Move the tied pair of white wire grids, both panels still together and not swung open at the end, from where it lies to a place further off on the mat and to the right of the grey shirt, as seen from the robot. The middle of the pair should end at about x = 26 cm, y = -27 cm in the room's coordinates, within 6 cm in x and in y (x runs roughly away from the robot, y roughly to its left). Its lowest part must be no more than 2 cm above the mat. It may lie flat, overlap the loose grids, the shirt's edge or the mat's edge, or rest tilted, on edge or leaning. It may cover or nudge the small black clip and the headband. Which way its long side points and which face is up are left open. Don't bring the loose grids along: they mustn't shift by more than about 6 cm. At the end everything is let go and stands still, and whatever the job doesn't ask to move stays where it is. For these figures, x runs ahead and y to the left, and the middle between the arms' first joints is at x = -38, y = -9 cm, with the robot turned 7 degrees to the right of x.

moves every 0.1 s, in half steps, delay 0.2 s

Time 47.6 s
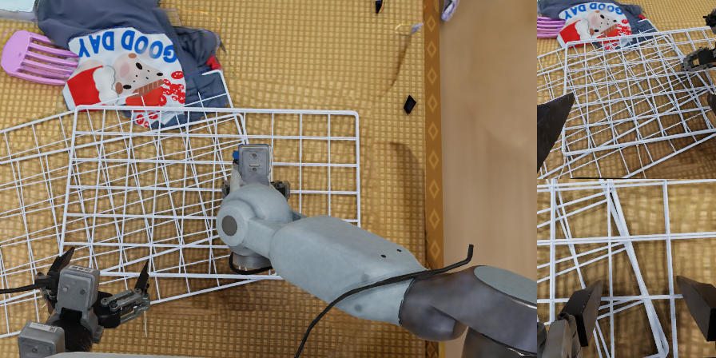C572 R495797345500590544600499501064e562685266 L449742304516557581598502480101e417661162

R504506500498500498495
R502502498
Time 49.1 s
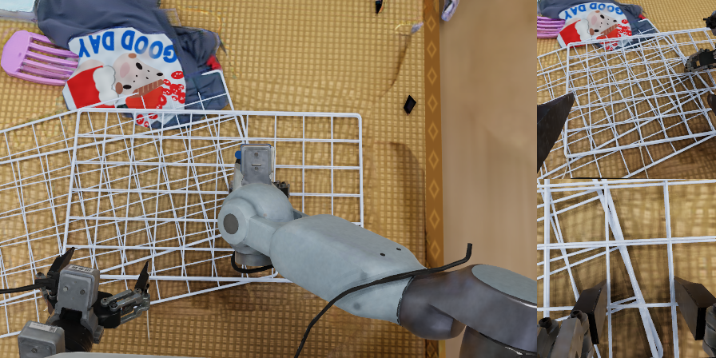C572 R497798345502590543600498501053e562684266 L449742304516557581598502480101e417661162

R481440517
R479454519
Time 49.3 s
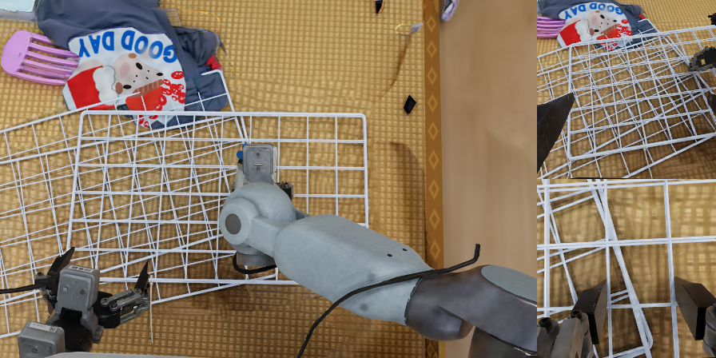C572 R498794343503590542600497500053e565684266 L449742304516557581598502480101e417661162

R483472517
R487484513
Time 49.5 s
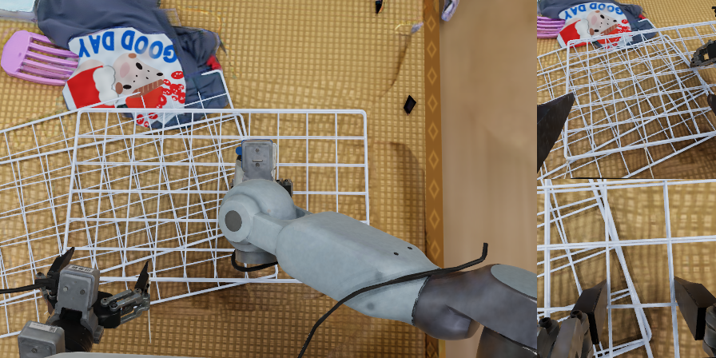C572 R497791344502590543600497501053e566684266 L449742304516557581598502480101e417661162

R489486513
R489486513
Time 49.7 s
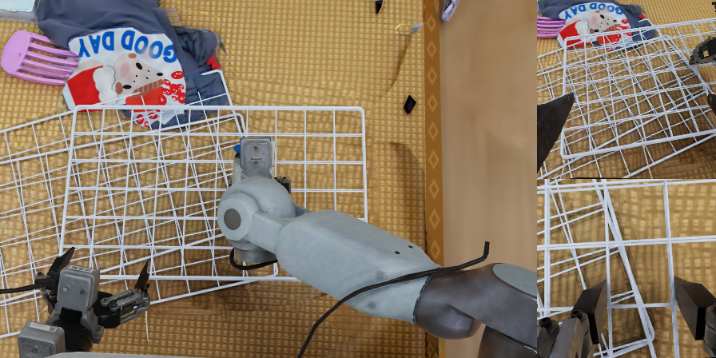C572 R497790344502590543600497501053e566683266 L449742304516557581598502480101e417661162

R489486513
R489488511
R492492508
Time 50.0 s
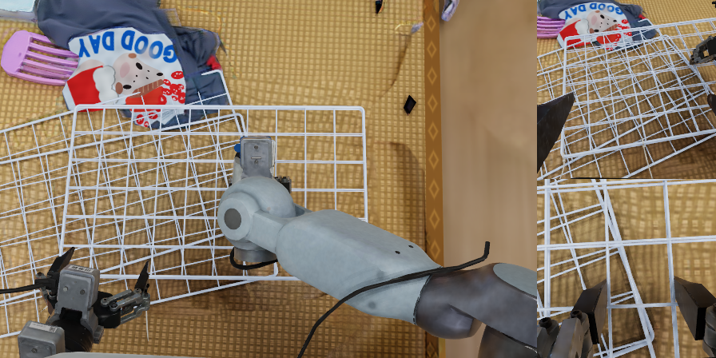C572 R497790345502590543600498501053e566683267 L449742304516557581598502480101e417661162

R494496504
R496498504
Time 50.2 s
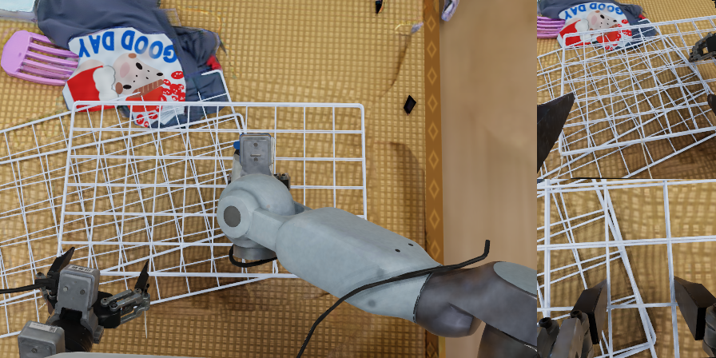C572 R496789345501590544600498501053e566683267 L449742304516557581598502480101e417661162

hold
hold
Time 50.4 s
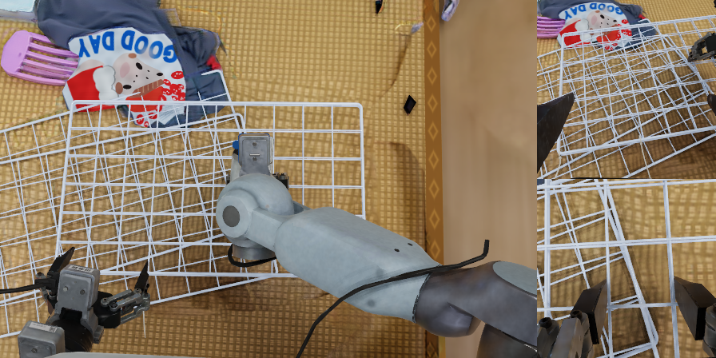C572 R496789345501590544600498501053e566683267 L449742304516557581598502480101e417661162

hold
hold
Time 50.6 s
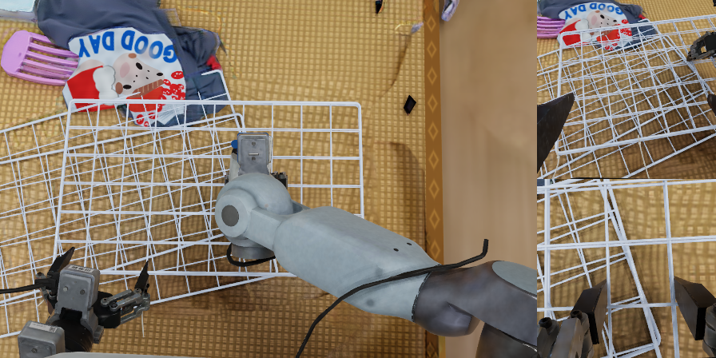C572 R495789346501590544600499501053e566683267 L449742304516557581598502480101e417661162

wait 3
R514498509
R525494517500502500490
R549492530500506500490
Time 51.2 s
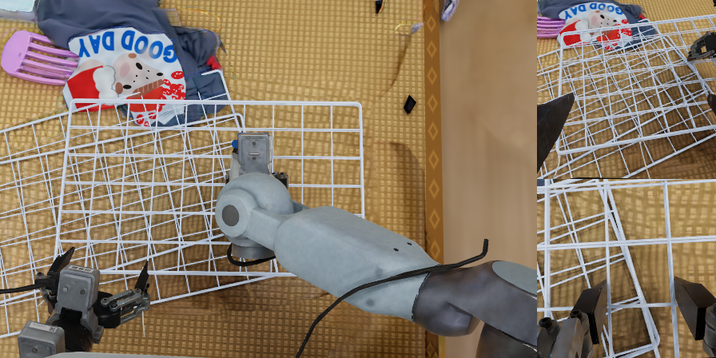C572 R495789346501590544600499501053e567683267 L449742304516557581598502480101e417661162

R558490539500506500490
R539494526
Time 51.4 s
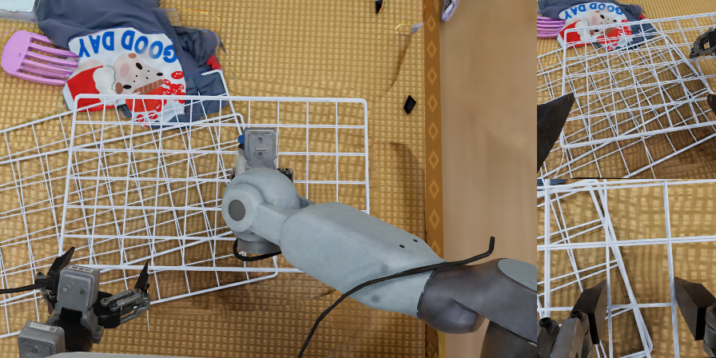C572 R499788348501590544600499500053e568682268 L449742304516557581598502480101e417661162

R539494526500504498490
R547496528498504500490
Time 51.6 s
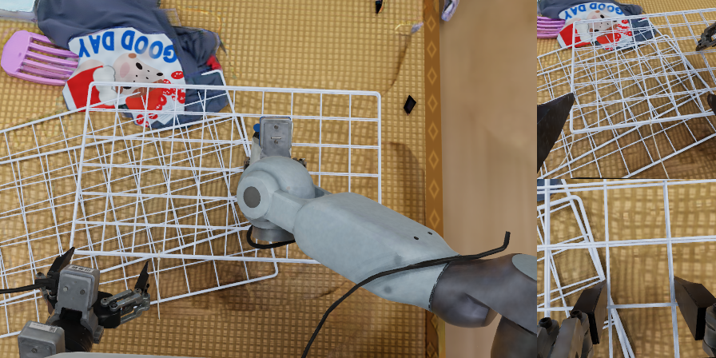C572 R505787353503589545600499497053e570681268 L449742304516557581598502480101e417661162

R564492539
R572492546500506498490
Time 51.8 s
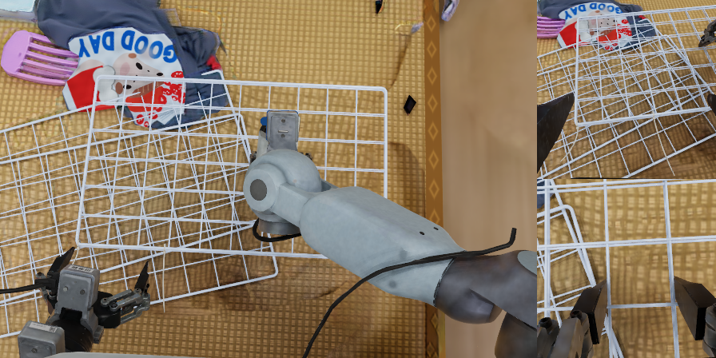C572 R507786355502590544600499497053e572680269 L449742304516557581598502480101e417661162

R562496541500506500490
R558498539500506500490
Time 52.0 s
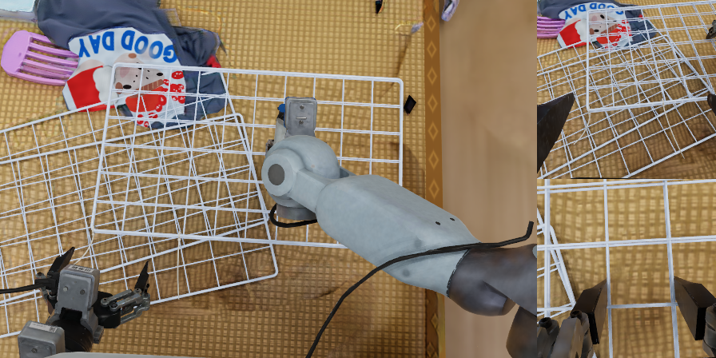C572 R513786359503590544600499495053e574679270 L449742304516557581598502480101e417661162

R566500539498508498490
R568500541498508498490
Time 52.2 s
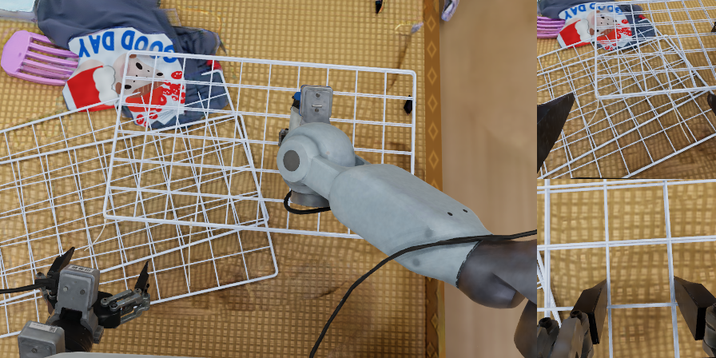C572 R519785363504590544600499494053e576677271 L449742304516557581598502480101e417661162

R566500541500506500490
R566504541500506500490
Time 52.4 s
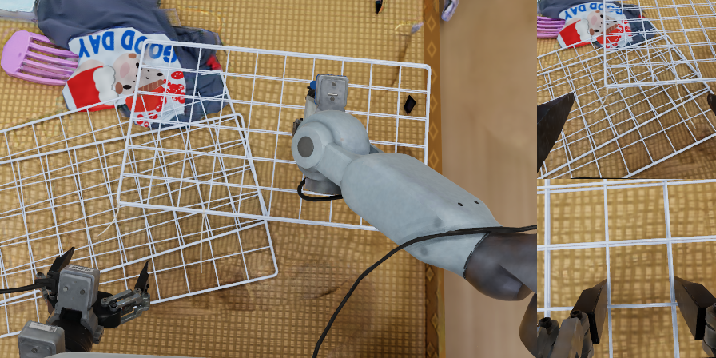C572 R524785367505590544600499491053e577676272 L449742304516557581598502480101e417661162

R568510540498506498490
R566512539500506498490
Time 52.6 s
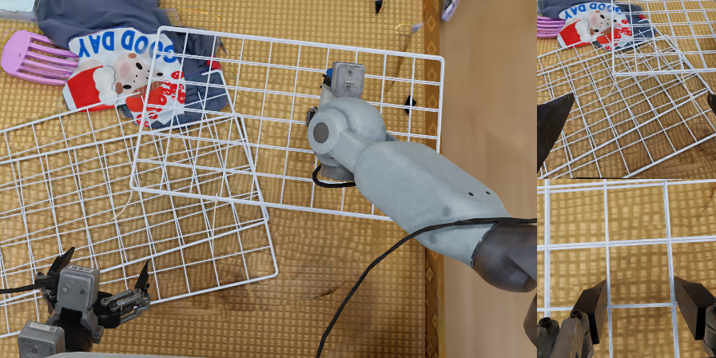C572 R532785372505590544599499489053e577674274 L449742304516557581598502480101e417661162

R562518539500506500490
R558526535
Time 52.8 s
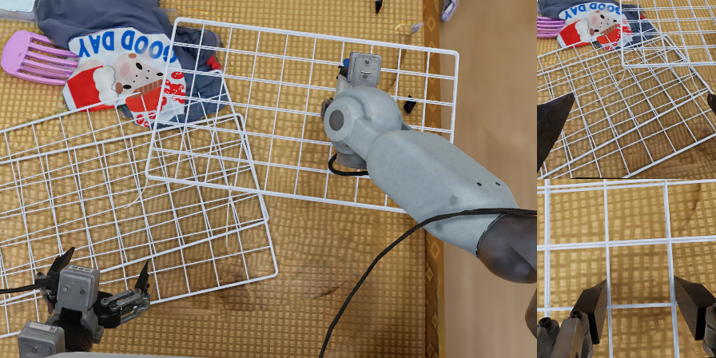C572 R538786376507590544599499487053e577673276 L449742304516557581598502480101e417661162

R555524529498504498490
R545520520
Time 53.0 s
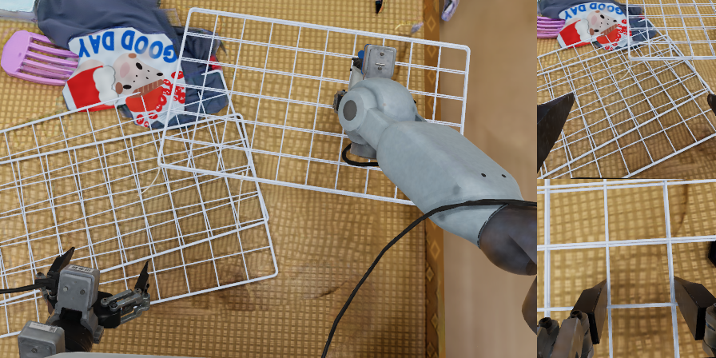C572 R542788380506590544599500486053e575672278 L449742304516557581598502480101e417661162

R531522514
R522524509
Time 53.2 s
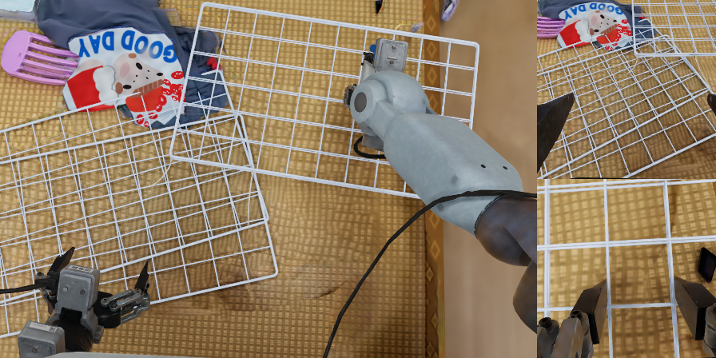C572 R546790382507590544599499485053e574672279 L449742304516557581598502480101e417661162

R520522505
R522518505
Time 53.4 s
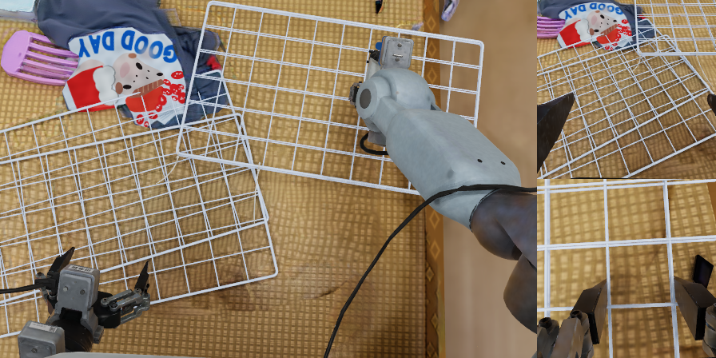C572 R548793384507590543599499486053e571671280 L449742304516557581598502480101e417661162

R520514507
R516512505
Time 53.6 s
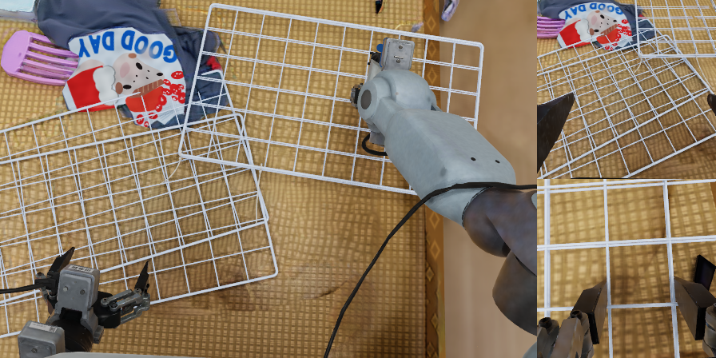C572 R549794384507590543599499485053e569671281 L449742304516557581598502480101e417661162

R512512503
R510514501
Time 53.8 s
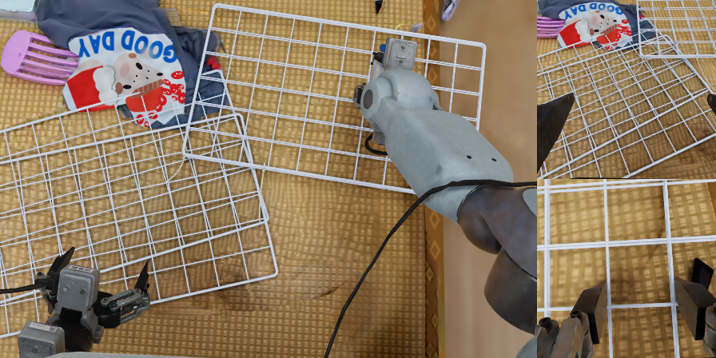C572 R550796385507590543599499485053e567671282 L449742304516557581598502480101e417661162

R508512500
R508506500
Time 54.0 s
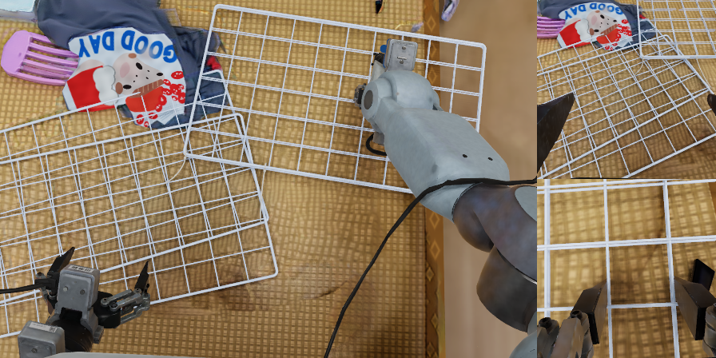C572 R550797385507590543599499485053e564671282 L449742304516557581598502480101e417661162

R510502501
R510500501
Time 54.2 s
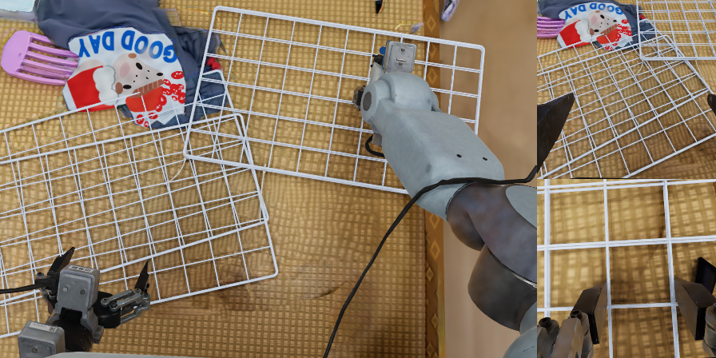C572 R550798385507590543599499485053e563671283 L449742304516557581598502480101e417661162

R510500501
R510500501
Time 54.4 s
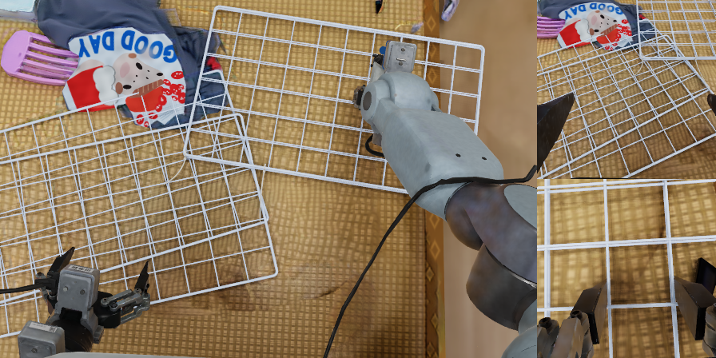C572 R550798385507590543599499485053e563671283 L449742304516557581598502480101e417661162

R508500500
R508502498
R506502498
R504502498
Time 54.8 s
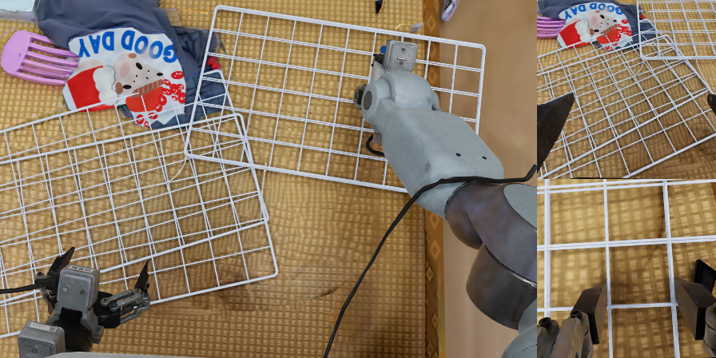C572 R550798385507590543599499485053e563671283 L449742304516557581598502480101e417661162

hold
hold
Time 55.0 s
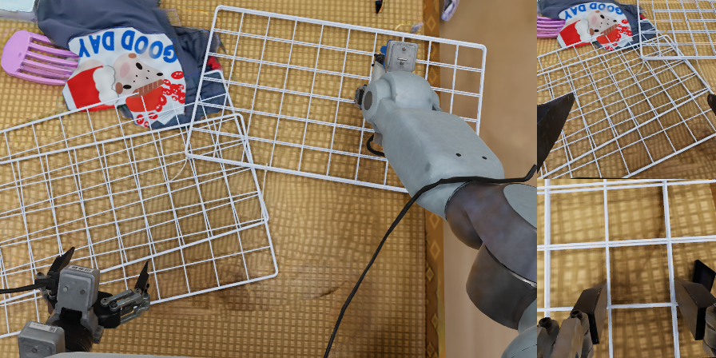C572 R551798385508590543599499485053e563671283 L449742304516557581598502480101e417661162

hold
R500500498500502500515
R500500500500502500515
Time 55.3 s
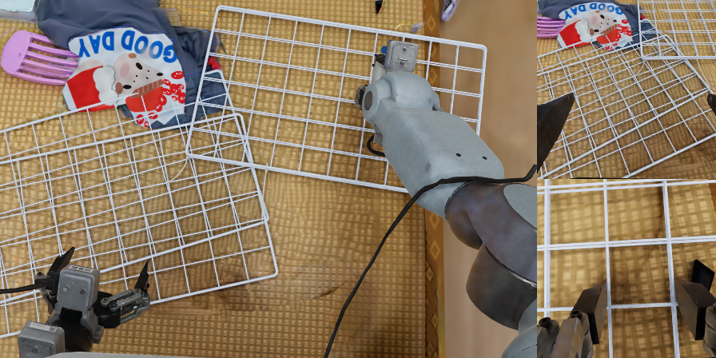C572 R551798385508590543599499485053e563671283 L449742304516557581598502480101e417661162

R498500500500500500512
R498504494
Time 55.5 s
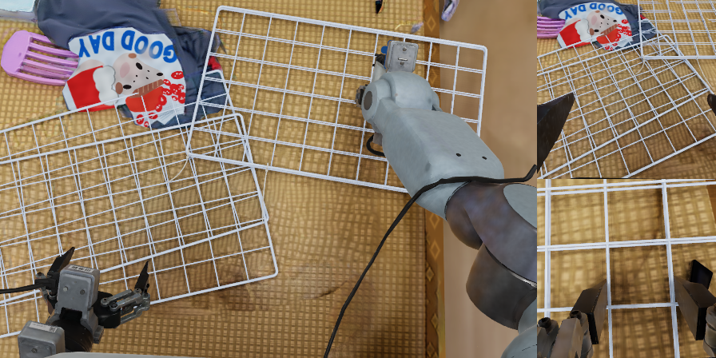C572 R551798385508590543599498484058e563671283 L449742304516557581598502480101e417661162

R498504494
R500504494
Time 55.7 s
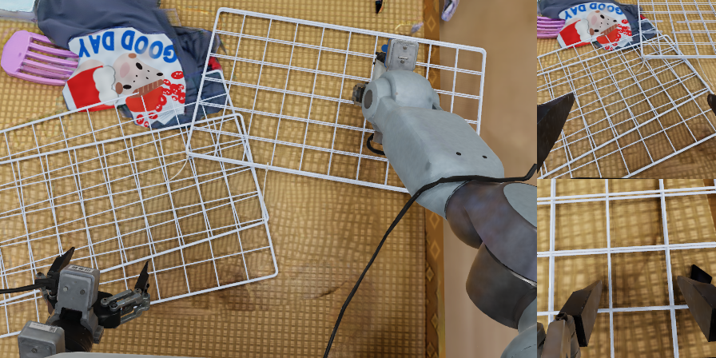C572 R551797386508590544599499484065e563671283 L449742304516557581598502480101e417661162

R502504494
R501490490
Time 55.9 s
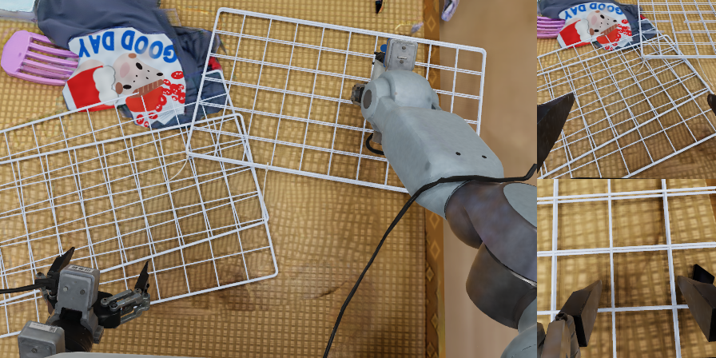C572 R551797386508590544599499485065e563671283 L449742304516557581598502480101e417661162

R499476486
R489456481
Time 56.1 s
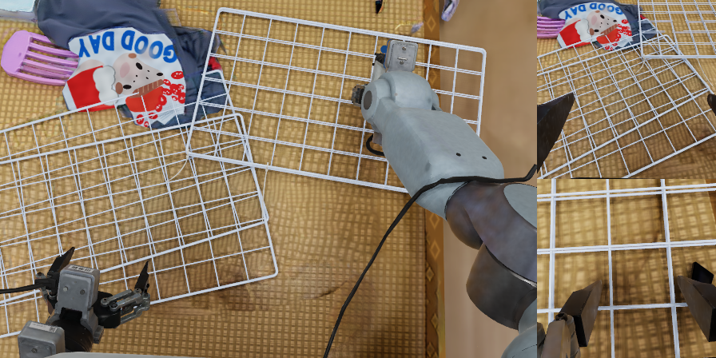C572 R552797385509590543599498484065e565671282 L449742304516557581598502480101e417661162

R479442475
R476426469502498504506
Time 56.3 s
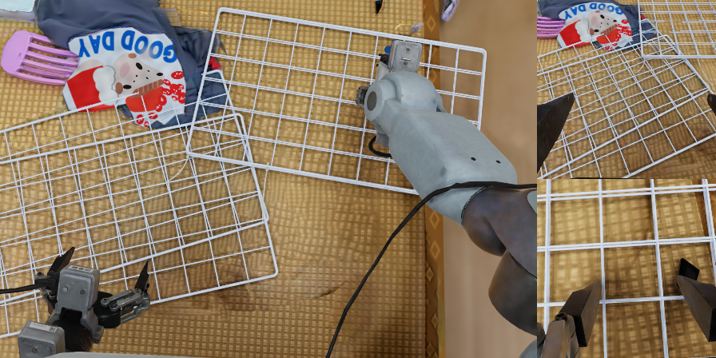C572 R553793382510590543599497483065e572671280 L449742304516557581598502480101e417661162

R472418465502498504506
R472420467502496504509
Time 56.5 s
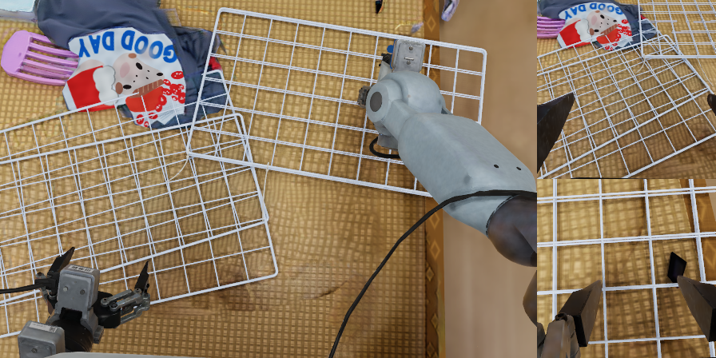C572 R553788380510590543599497483066e579671277 L449742304516557581598502480101e417661162

R472426469502496504506
R481456481
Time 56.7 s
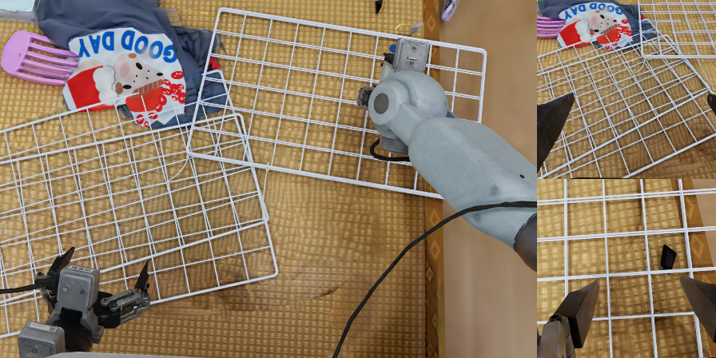C572 R551779376510590543599497483072e588670273 L449742304516557581598502480101e417661162

R486484495
R494500498
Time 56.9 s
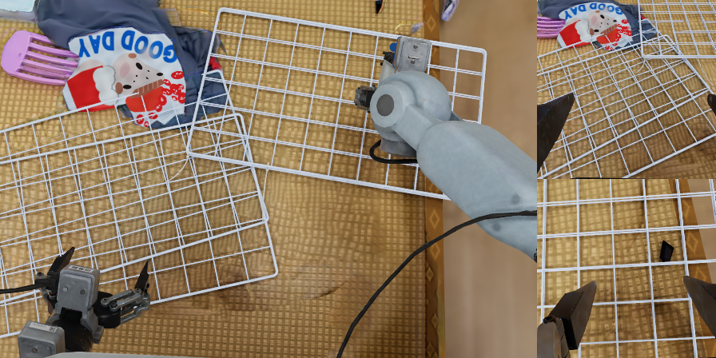C572 R550774374509590543599498484075e591669271 L449742304516557581598502480101e417661162

hold
hold
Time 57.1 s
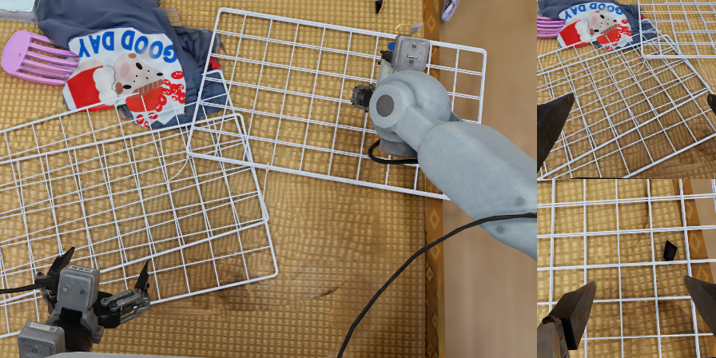C572 R549773373508590544599499485075e592669271 L449742304516557581598502480101e417661162

hold
hold
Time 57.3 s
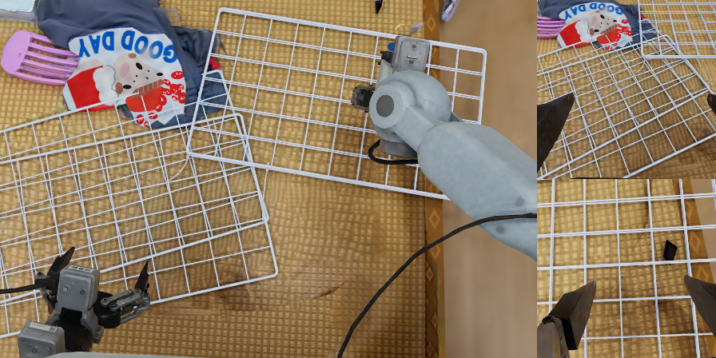C572 R549773373508590544599499485075e592669271 L449742304516557581598502480101e417661162

hold
hold
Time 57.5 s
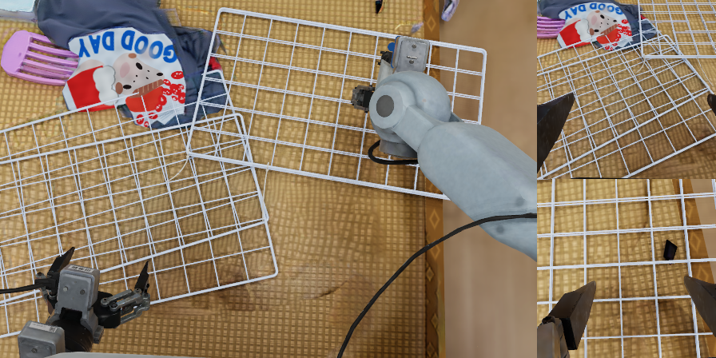C572 R549773373508590544599499484075e592669271 L449742304516557581598502480101e417661162

hold
hold
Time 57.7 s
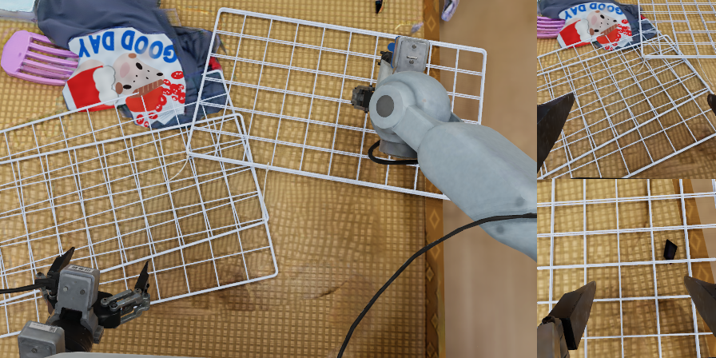C572 R549773373508590543599499484075e592669271 L449742304516557581598502480101e417661162

hold
hold
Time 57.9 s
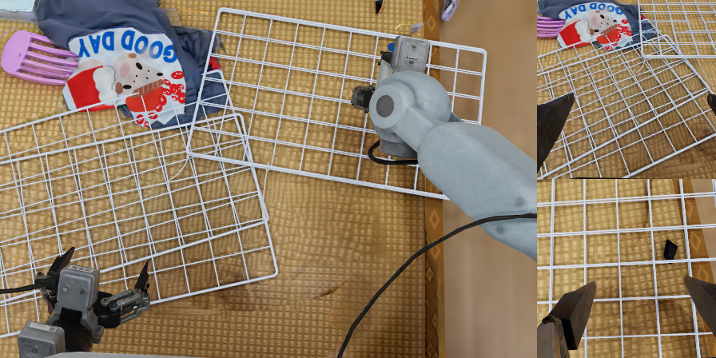C572 R549773373508590543599499484075e592669271 L449742304516557581598502480101e417661162

hold
hold
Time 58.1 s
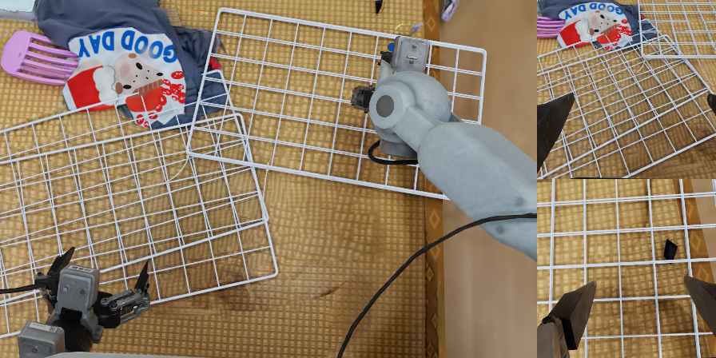C572 R549773373508590543599499484075e592669271 L449742304516557581598502480101e417661162

hold
hold
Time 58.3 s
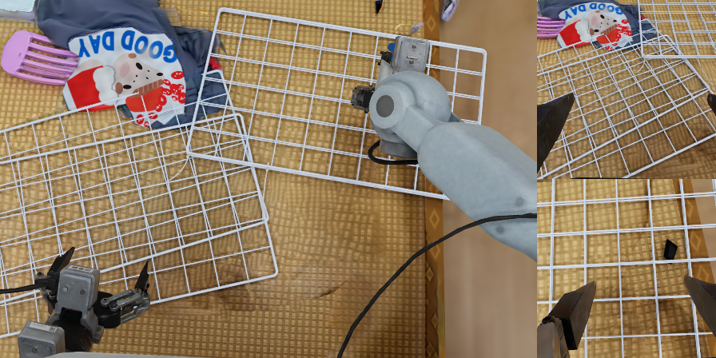C572 R549773373508590543599499484075e592669271 L449742304516557581598502480101e417661162

done
